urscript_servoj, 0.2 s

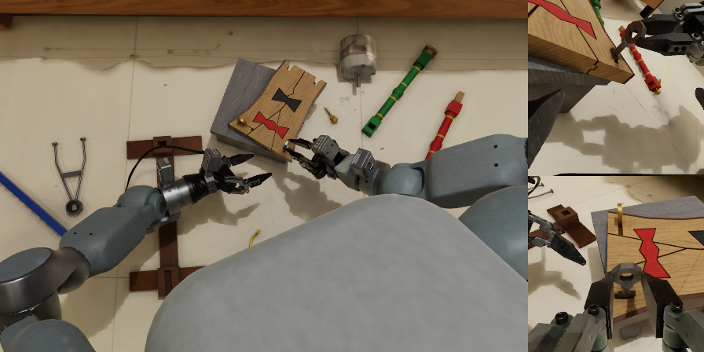R joints -37 28 -68 98 46 26 24, 347 -165 157, 71 49 -50, 57 -82 0, 24. L joints 23 -65 75 -52 -88 -14 53, 336 -91 136, -2 -98 -21, -73 -13 67, 100. Camera 93 13 1203, 20 -9 -98, -41 -91 0
servoj([-0.6491, 0.4863, -1.1930, 1.7023, 0.8115, 0.4621, 0.4139]) # right
rq_move(195) # right
servoj([0.4011, -1.1361, 1.3100, -0.9046, -1.5294, -0.2499, 0.9191]) # left
rq_move(3) # left

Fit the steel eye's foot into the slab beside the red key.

servoj([-0.6787, 0.4845, -1.1520, 1.7045, 0.8083, 0.4398, 0.3984]) # right
rq_move(255) # right
rq_move(1) # left
